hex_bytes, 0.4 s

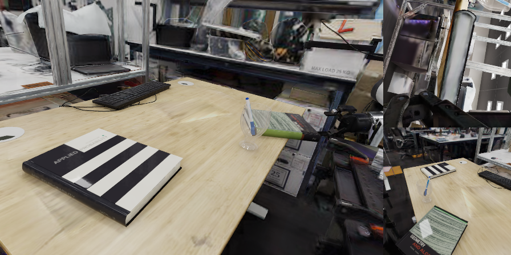R 537 304 788, -99 14 -1, -14 -98 -16, 87. Camera 346, 5 43 90, 99 -11 0

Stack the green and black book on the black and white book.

7FD7D597B7497B38C1008
